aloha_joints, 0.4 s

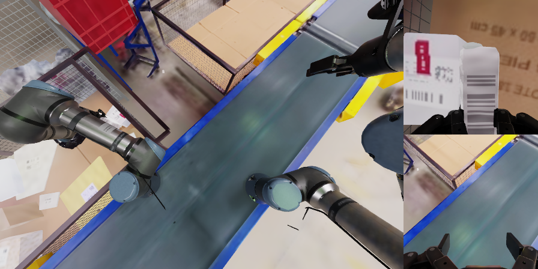R joints -71 -54 -111 -78 83 15, 375 -355 817, 46 2 -89, 3 -100 -1, 87. L joints -26 -157 -81 -33 81 184, 459 858 138, 13 -7 -99, -86 49 -15, 39. Camera 72 -7 1154, 27 3 -96, 4 -100 -2
[-0.451, -2.738, -1.410, -0.575, 1.420, 3.208, 0.44, -1.246, -0.946, -1.940, -1.369, 1.442, 0.266, 0.99]

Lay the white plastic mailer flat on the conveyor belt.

[-0.413, -2.408, -1.563, -0.774, 1.384, 3.308, 0.00, -1.246, -0.946, -1.940, -1.369, 1.442, 0.266, 0.99]
